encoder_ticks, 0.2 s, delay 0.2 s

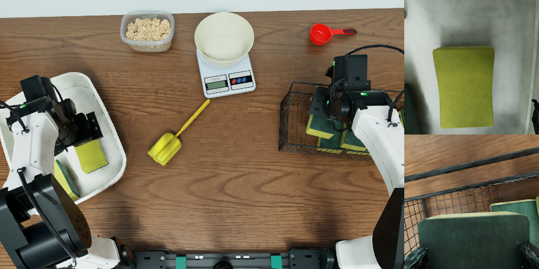R joints 2 92 63 -34 3 16, 379 -254 125, 44 -5 -90, -26 -96 -8, 50. L joints 22 95 66 -51 2 0, 308 370 104, 17 5 -98, 38 -93 1, 90. Camera 17 26 915, 34 3 -94, -1 -100 -4
2070,3098,2762,1656,2083,2231,50,2296,3133,2804,1470,2068,2048,90

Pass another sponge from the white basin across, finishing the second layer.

2035,3078,2705,1717,2095,2134,46,2304,3152,2832,1451,2057,2025,90
